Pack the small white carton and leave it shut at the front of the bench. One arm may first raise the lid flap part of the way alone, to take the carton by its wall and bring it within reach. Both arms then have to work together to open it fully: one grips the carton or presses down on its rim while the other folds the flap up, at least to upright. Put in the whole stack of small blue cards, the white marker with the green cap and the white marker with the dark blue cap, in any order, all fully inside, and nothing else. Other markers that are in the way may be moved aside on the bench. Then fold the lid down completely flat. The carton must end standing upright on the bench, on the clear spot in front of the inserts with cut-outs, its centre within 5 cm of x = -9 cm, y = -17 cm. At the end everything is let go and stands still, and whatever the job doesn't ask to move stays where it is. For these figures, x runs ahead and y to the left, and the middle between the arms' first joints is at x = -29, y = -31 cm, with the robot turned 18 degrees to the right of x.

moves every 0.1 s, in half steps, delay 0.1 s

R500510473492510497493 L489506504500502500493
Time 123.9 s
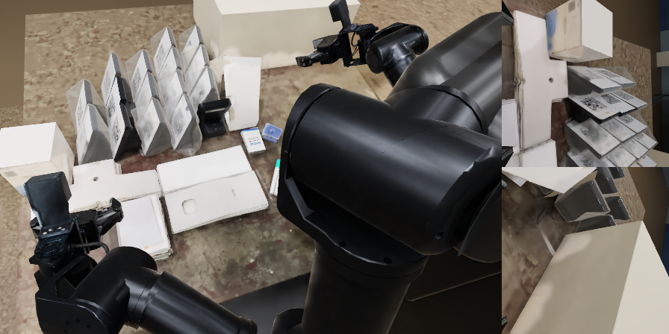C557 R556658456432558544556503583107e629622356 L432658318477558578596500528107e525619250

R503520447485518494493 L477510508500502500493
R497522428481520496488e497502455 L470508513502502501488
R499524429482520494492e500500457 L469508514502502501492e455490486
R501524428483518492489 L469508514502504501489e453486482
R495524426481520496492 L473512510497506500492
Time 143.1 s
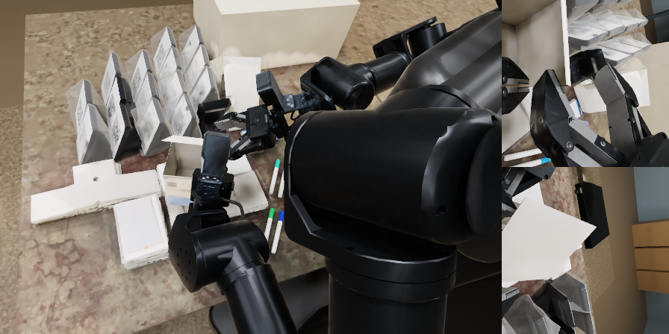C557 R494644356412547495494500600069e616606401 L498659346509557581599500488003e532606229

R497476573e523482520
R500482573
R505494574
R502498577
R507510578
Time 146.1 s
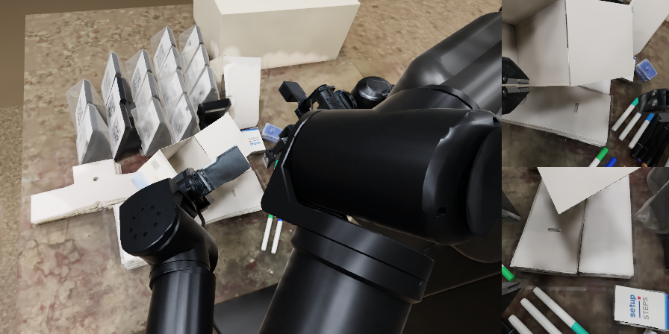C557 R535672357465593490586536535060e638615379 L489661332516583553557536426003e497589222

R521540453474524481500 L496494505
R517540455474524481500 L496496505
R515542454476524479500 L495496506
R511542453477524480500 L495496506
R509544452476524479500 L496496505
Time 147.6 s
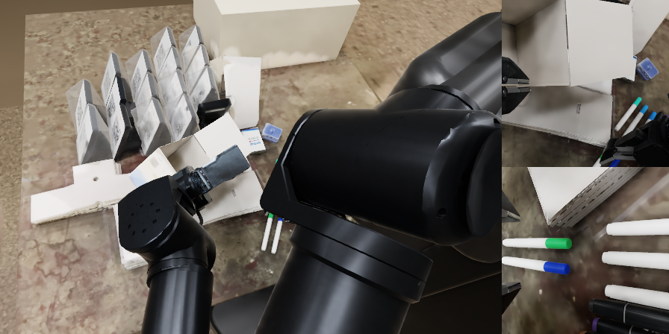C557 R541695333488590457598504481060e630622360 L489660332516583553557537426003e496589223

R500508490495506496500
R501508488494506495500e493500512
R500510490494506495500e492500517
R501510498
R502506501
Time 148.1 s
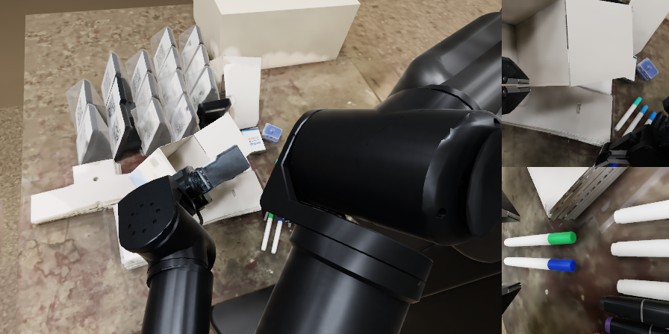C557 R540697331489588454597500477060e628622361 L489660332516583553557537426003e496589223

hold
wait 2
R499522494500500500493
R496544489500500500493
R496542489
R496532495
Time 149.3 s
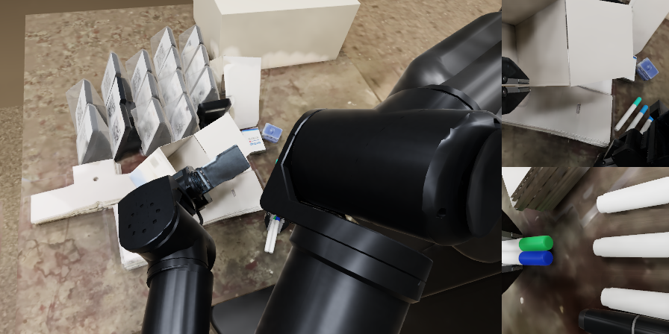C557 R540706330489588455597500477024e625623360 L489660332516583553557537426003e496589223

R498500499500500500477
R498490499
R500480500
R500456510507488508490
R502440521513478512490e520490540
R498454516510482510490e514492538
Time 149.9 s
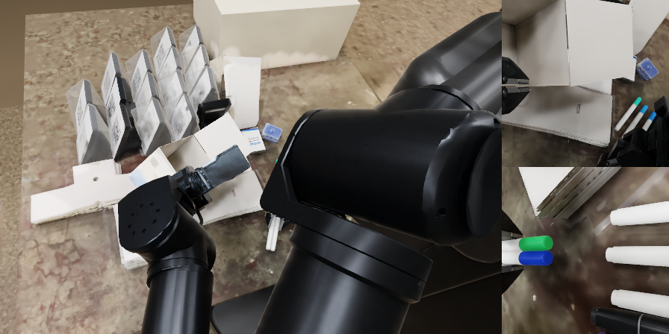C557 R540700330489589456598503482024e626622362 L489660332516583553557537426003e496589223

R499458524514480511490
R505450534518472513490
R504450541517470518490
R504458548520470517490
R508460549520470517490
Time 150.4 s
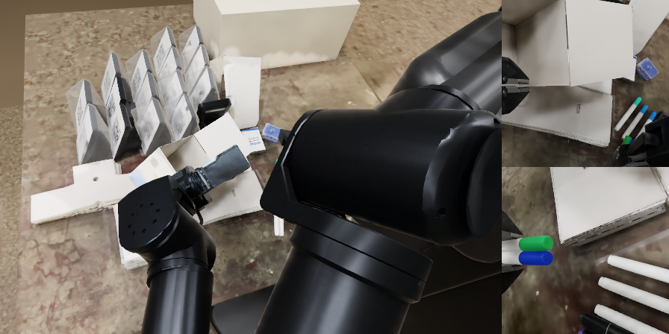C557 R540687338486593467598518509024e631618374 L489660332516583553557537426003e496589223

R507458548520470517490
R507460550520470517490
R505460549518470516490
R507460550520470517490
R505458549520470517490
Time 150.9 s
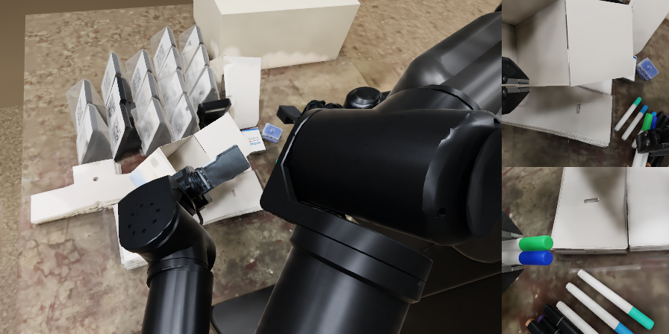C557 R542677349479595477587528539024e634612386 L489660332516583553557537426003e496589223

R507458548521470516490e509462557
R503458550520470517490e508460556
R499458544520470517490
R495460544520470517490
R487460533520470517490
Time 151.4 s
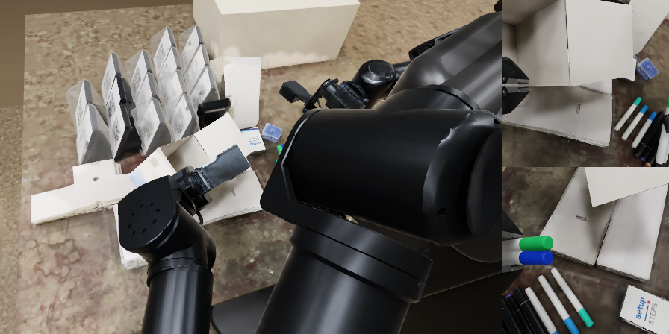C557 R543666359470594486568532566024e636604398 L489660332516583553557537426003e496589223

R483460532521470516490
R476460519518470516490 L523502512
R468460519518470519490 L547504528
R463462509518470519490 L562504537
R456462505520470517490 L561502539
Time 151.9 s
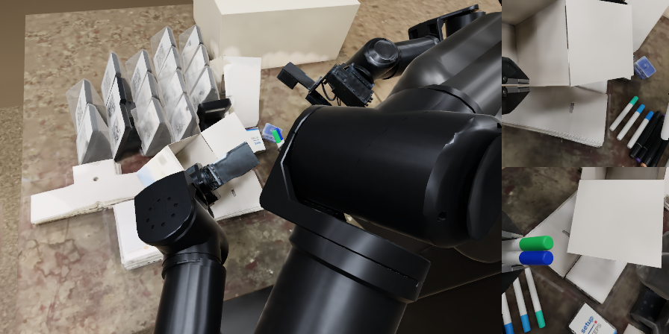C557 R537657364459591492542526587024e632600404 L496661336515583553557537426003e498593225

R450462497518470516490 L562502537
R447460497517470518490 L562504537
R467474500510482513490 L539502525
R472478501510486510490 L534500521
R471478496511480508490 L532502521
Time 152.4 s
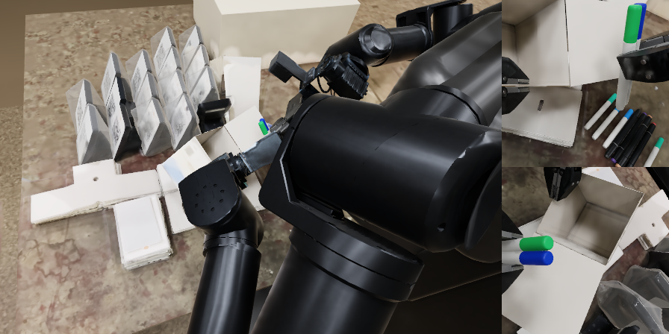C557 R528651363450587494520518596024e624598408 L507662343515583553557537426003e502602231

R467476497512480511490 L540502523
R479486502507490508490 L523502512
R486488499504492505490 L518502509
R485488496505490506490 L516504509
R484486501506492505490 L519504512
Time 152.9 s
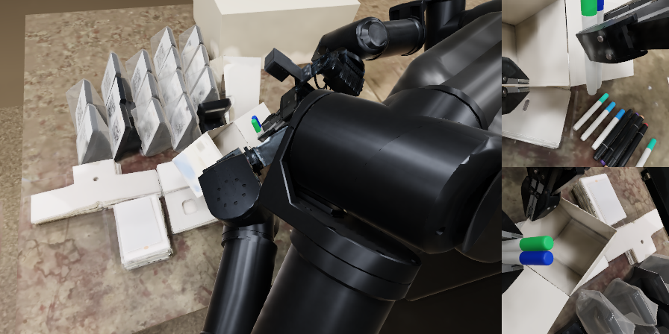C557 R522647363445584494507512599024e619597409 L513662347516583554557537426003e505606234

R488488496505492504490 L516504509
R488490499504492505490 L512502507
R490492500502494504490 L511502506
R490492500503494502490 L511502506
R490492497505494504490 L511504506
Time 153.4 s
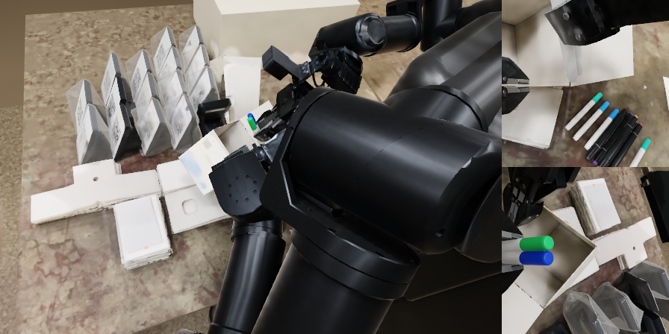C557 R520645362444582493501509600024e617597410 L516662349516583554557537426003e507608236

R491494498503496502490e494506495 L509504504
R497496498 L506502502
R497498500
hold
hold
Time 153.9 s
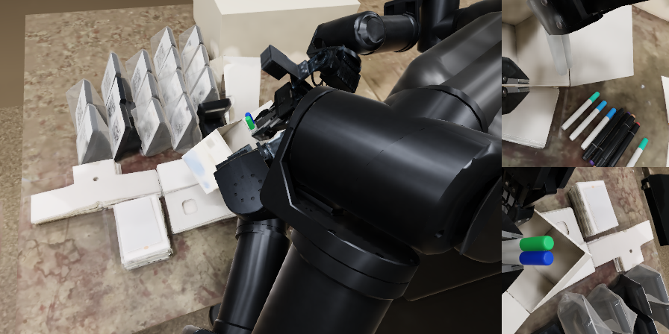C557 R519644362443582493499508600024e615598409 L518662350516583554557537426003e508609237

hold
R489516502
R476532502503498500490
R471550498
R469556494
R470560493
R469562491
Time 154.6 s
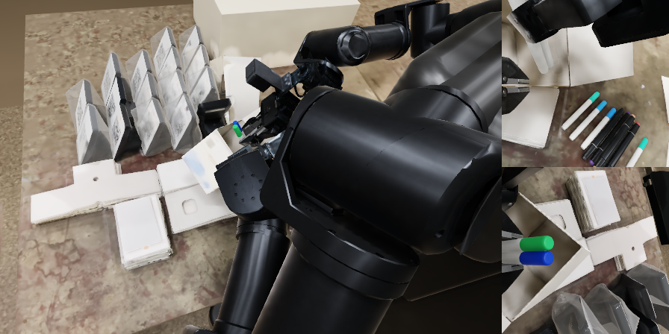C557 R511656363443582494498506600024e610601406 L518662350516583553557537426003e508609237

R466560492
R462558494
R462556494
R462556494e471522468
R469548494e476520472
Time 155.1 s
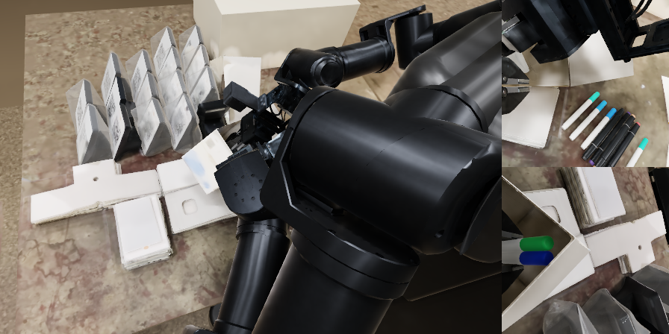C557 R501671363443582494498506600024e604604401 L518663350516583553557537426003e508609237

R479538492
R488520496500500500514
R498508496500500500513
R500502497499500502510
R501500498
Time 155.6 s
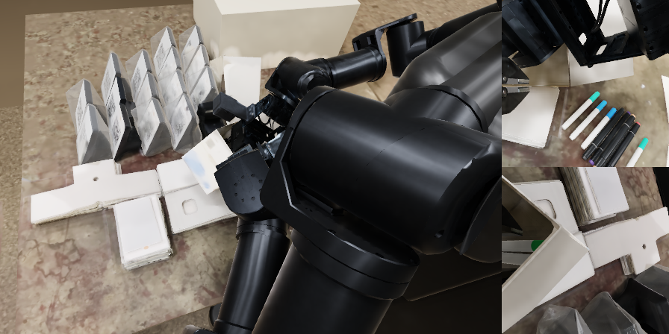C557 R498675362442582493498507600035e601606398 L518663350516583553557536426003e508609237

R520476500
R537452501
R539440505
R524464505
R524462505
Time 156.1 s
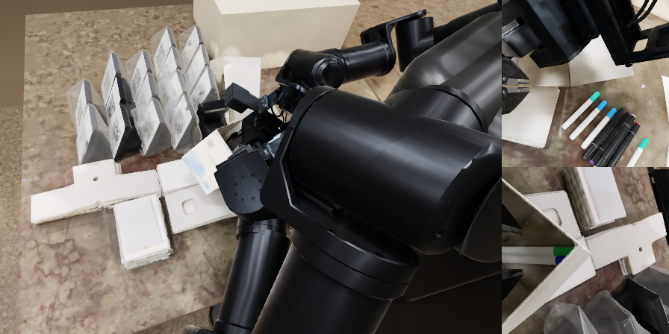C557 R504666362442581493498507600035e607605401 L518663350516583553557536426002e508609237

R538450503
R541438506
R525464504e523500502
R527468508501500498500e522500501
R541456509498502496500
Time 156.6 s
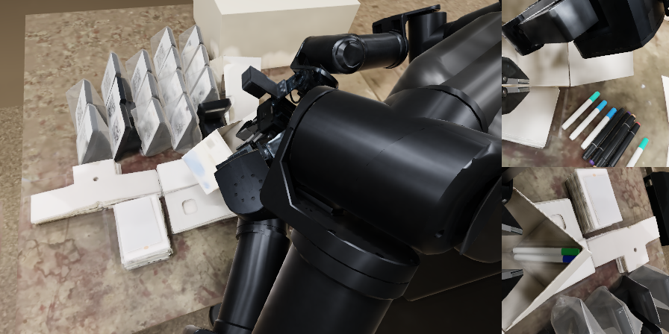C557 R513656362444582493498507600035e613602404 L518663350516583553557536426002e507608237

R536454512
R540480530502506494508 L475498486
R549500542501508486508 L452496471
R551506549499510484513 L439498459
R549504552501510486509 L443498457
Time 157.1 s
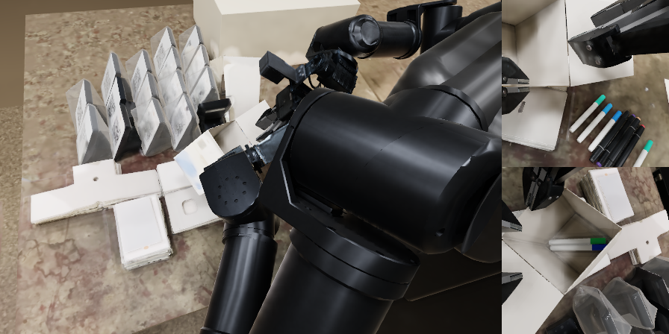C557 R524651369450587494503508600045e620599408 L510661346516582554557537426002e503604233

R551504551501510486513 L443498457
R551502551501510486509 L443500457
R550504553501510486513 L443500457496502502498
R547508553501510486509 L441502455
R543518555500510483515e520488503 L441500455
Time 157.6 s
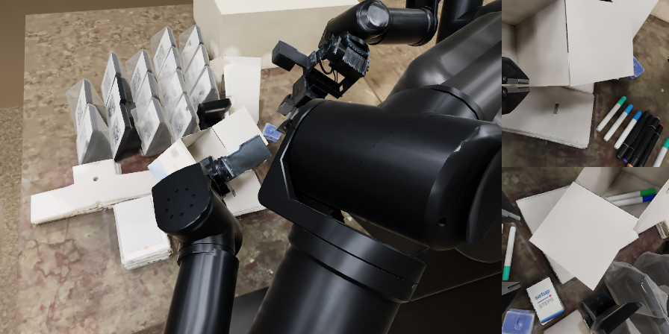C557 R537652380462593497513508599064e627594411 L496659338517583554556537426002e496593226

R541526556502510481511e513494502 L442502454
R529538552500512483507 L466504469
R523544550500512483500 L489506484
R512550544499510484500 L505504494
R502554537498508486500 L505504494
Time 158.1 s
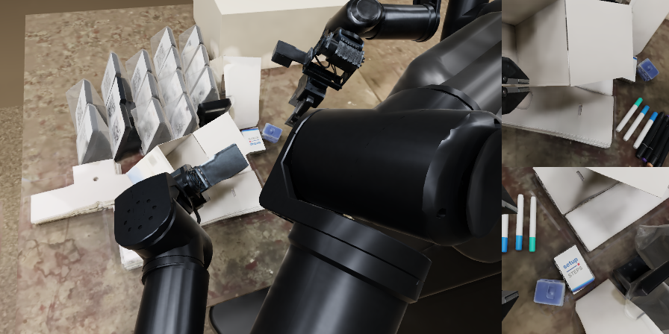C557 R545662393477597500523505597074e627593411 L488659333516583553556537426002e494587223

R496558535498508486500 L505504494
R493558532500508487500 L504504495
R491556531500508487500 L502502497
R493556530498508486500
R493550530500508487500
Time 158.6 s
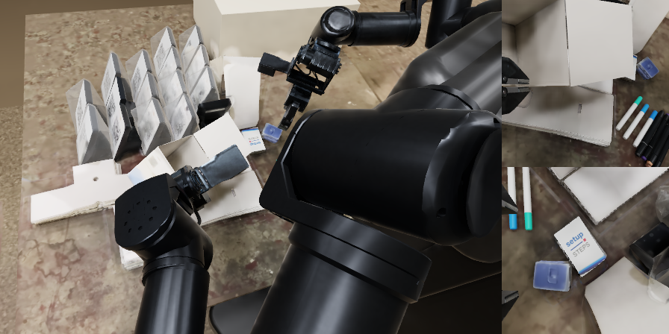C557 R544677402490599500530503595074e619596410 L488660332516583553556536425002e494587223

R494542525500506490500
R494534521499504492500
R496518512
R496514509
R496518509500502497500
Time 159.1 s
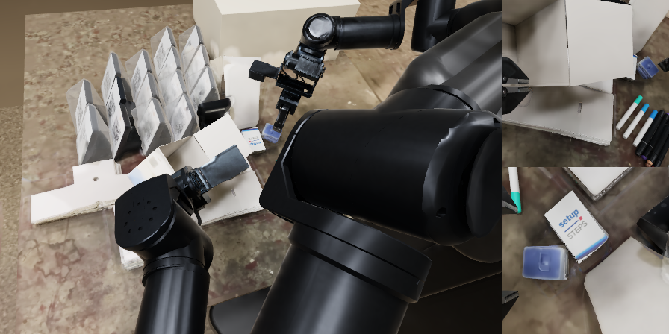C557 R543685406495600500533501594074e612597409 L488660332516583553556536425002e494587223

R497518510
R496512509500502497500
R497510508
R496510505500502497500
R498510506
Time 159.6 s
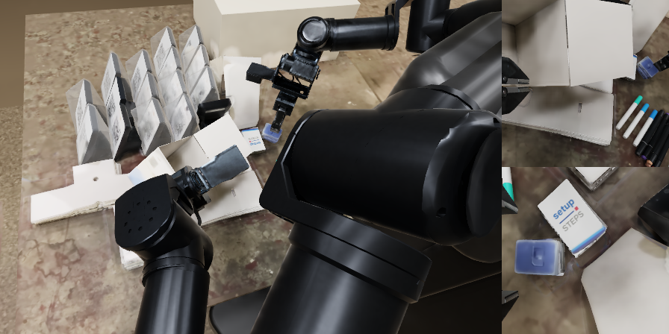C557 R543689408498600500536501593074e609597409 L488660332516583553556536425002e494587223

R498510506500502497500e485492506
R498508506e486490505
R496502505
R496500502
hold
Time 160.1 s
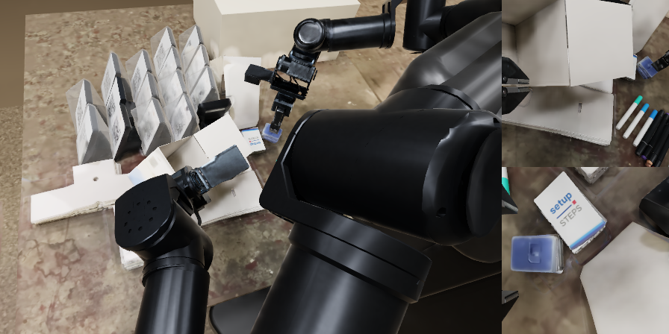C557 R543690409500600500536500593074e606597409 L488660332516583553556536425002e494587223

hold
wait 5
R502524501500500500486
R503548502501500498486
R506560499501500498490
R504562495
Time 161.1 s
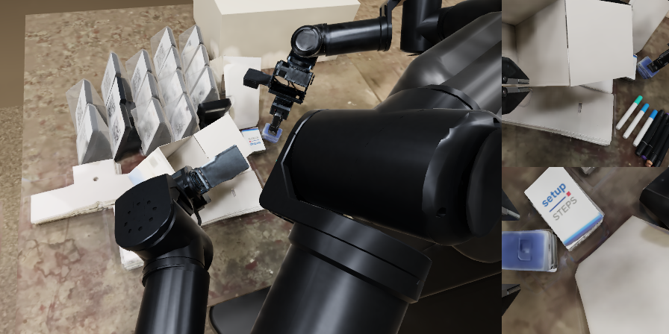C557 R542698410499600501536500593061e604598408 L488660332516583553556536425002e494587223

R506554495
R505544494
R504522495498500499460
R504508495498500499460
R501502498500500500460
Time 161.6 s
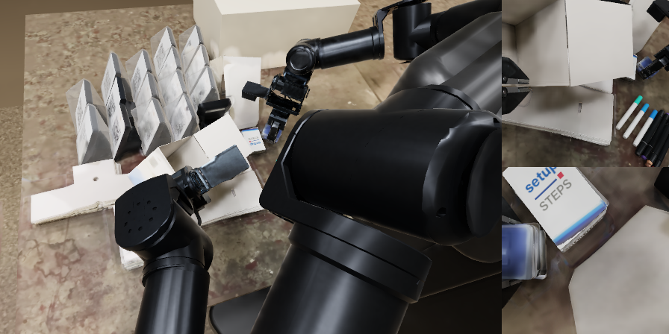C557 R543706410500600500537500593040e601600405 L488660332516583553556536425002e494587223

R501500498500500500460
R501500498500500500460
R501500498500500500460
R503486500
R503472500
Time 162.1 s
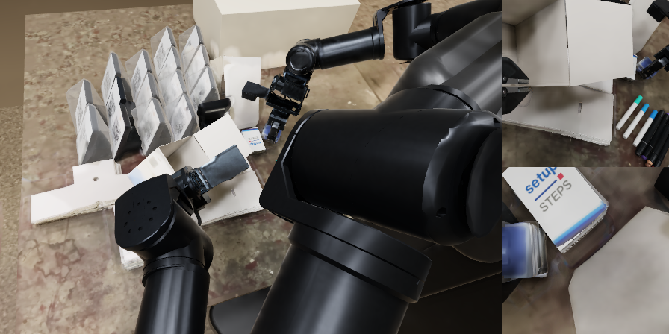C557 R543705409500600500536500593040e602600406 L488660332516583553556536425002e494587223

R500450503
R500434503
R496428505
R498428499500504507490e541496509
R500426493499506512490e555498507
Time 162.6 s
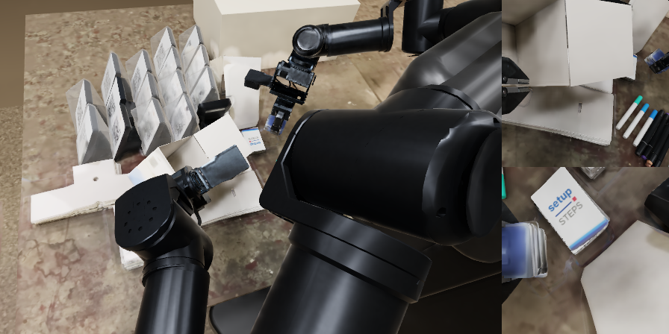C557 R543690409498600500537500593040e609597409 L488660332516583553556536425002e494587223

R508432486496508512490
R512436481496508515490
R513436480496510519490
R516438475496510519490
R516436475497512518490
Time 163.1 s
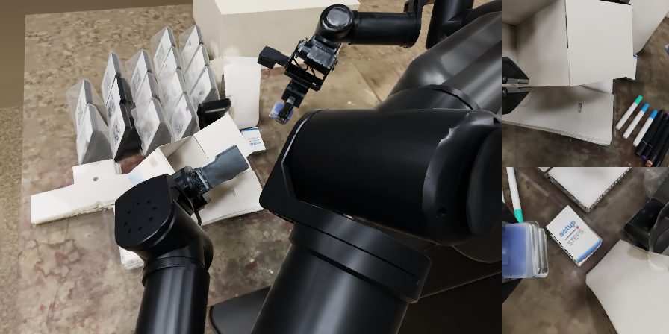C557 R544672403483599497544510589040e625595410 L488660332516583553556536425002e494587223

R516434472496512519490
R516438475496510519490
R510440470494510518490
R503440462494512518490
R499442462496510519490
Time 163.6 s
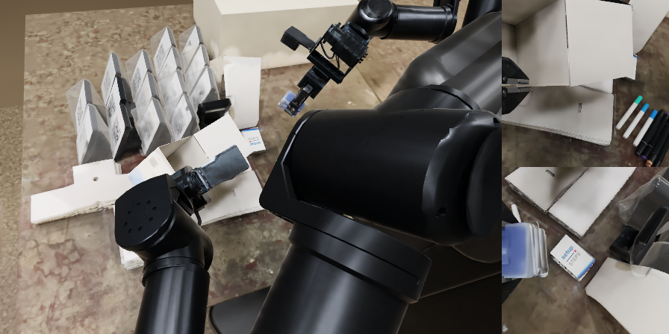C557 R545656396466594496551523583040e640591408 L488660332516583553556536425002e494587223

R487460455496508515490
R474474448498508513490e504528478
R462482441496504512490e488542473 L524502515
R459488441496504509490 L547504528
R455490446496504509490 L560498540
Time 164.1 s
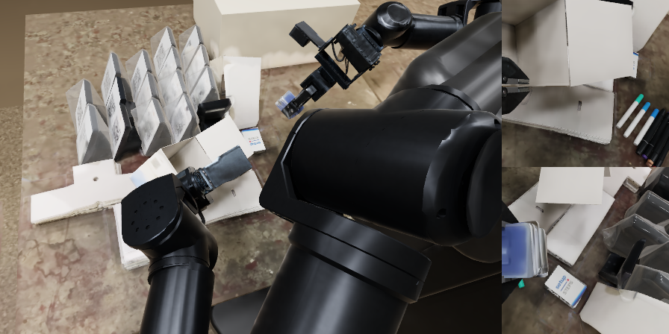C557 R538649384455589497554530579040e642595404 L493661333516584552556536425002e495590224

R455490443496504509490 L557498543
R457490445497504510490 L559498545
R456488442497504510490 L559498545
R461490445497504508490 L554496541
R465492453497502508490 L545496537
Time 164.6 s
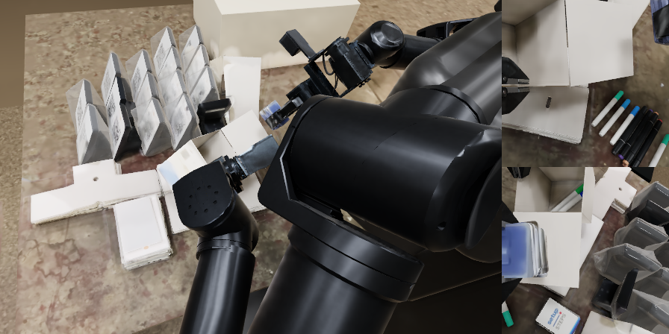C557 R529647373449586498555535576040e636604398 L505662341516584552556536425002e499599229

R472494464497502508490 L534496531
R486496479 L520496520
R489496482 L515496516
R486496485499502502490 L512498517
R485494484 L515498516
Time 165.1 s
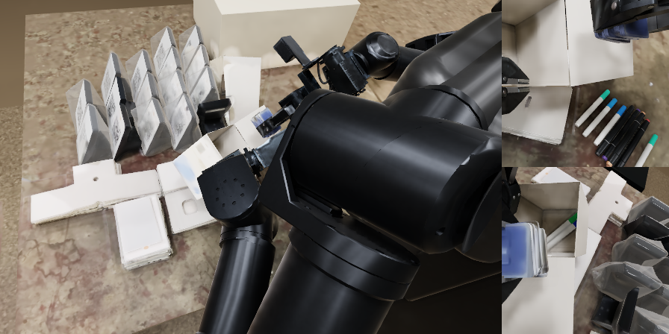C557 R523646366445583497554539575040e632608394 L513662346517584552556536425002e503605234

R490498487500500503490 L511498516
R490498487 L510496513
R492498487499502502490 L508496513
R491498488 L508496513
R491498488499500502490 L508496513
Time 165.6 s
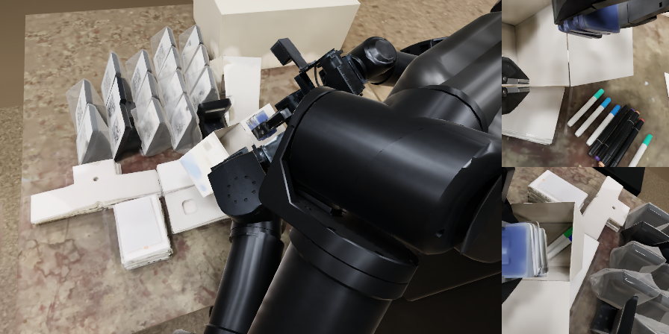C557 R521645363444583498555539574040e630610392 L516663348517584552556536425002e505607236

R493498492 L504498511
R495498496 L501498508
L498496506
L496496505
L496496505
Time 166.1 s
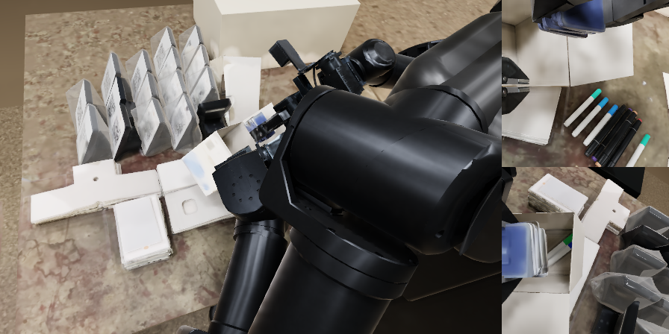C557 R520645362443582497554540574040e629611391 L517663349517584552556536425002e506608237

L498496506
L496496505
L499498502
L499498502
hold
R483524500499502502490
R466550499
R474546495
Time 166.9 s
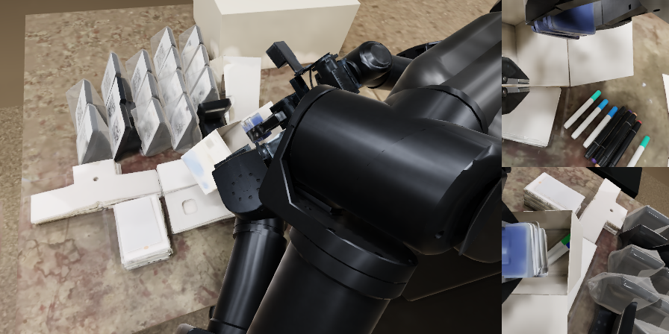C557 R516650362442582498555541573040e627612390 L517662349516583553556536425002e506608237

R474542495
R467546497
R464554495
R462554497
R461554495
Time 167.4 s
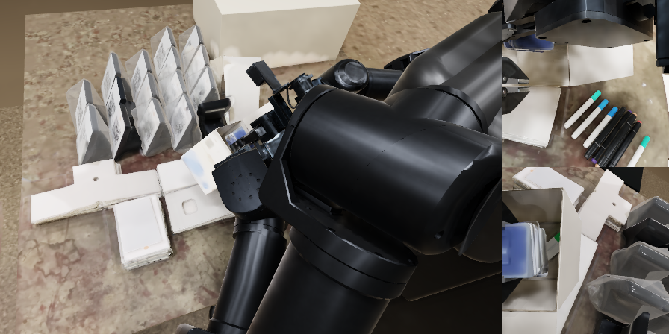C557 R508662362442582497554541573040e620615386 L517662349516583553556536425002e506608237

R462552497
R462552494
R461554495e461510475
R468544496
R475534496
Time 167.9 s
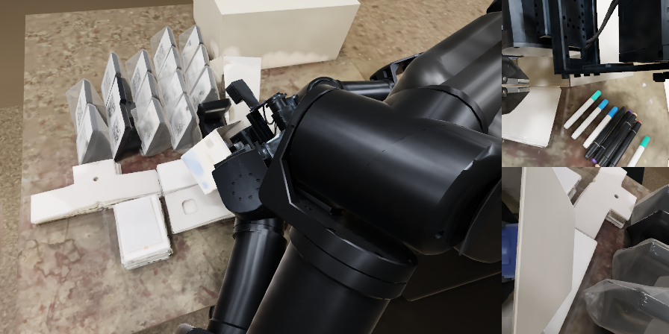C557 R499675361442582498555541573040e612617383 L517662349516583553556536425002e506608237

R486518499498500499514
R496506499500500500510
R498500499500500500507
R501500498
R518474499
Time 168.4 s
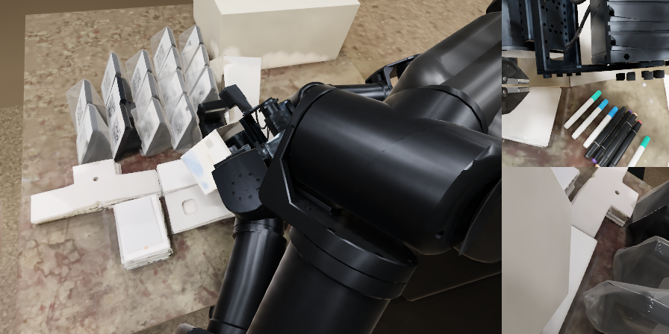C557 R497678361443582498555540573048e610617382 L517662349516583553556536425002e506608237

R536450499
R543442503
R530466503
R530464503
R540452503
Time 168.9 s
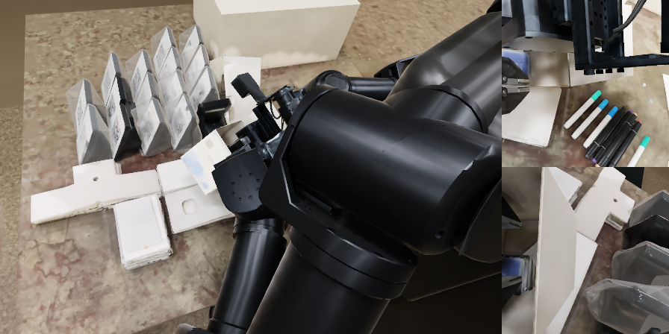C557 R504666361443582497555540573048e617616384 L517662349516583553556536425002e506608237

R542442504
R528466503
R530466503
R543454503500498500500
R548444503500496503500
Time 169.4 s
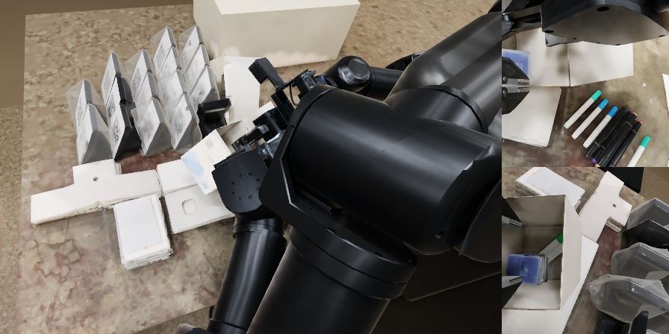C557 R513654362443582497554541573048e625614387 L517662349516583553556536425002e506608237

R532468504
R539486505505488506491
R559490505509476512491
R574494508510472513485 L500500470498506489498
R577496508510472513489 L499498442497512480498
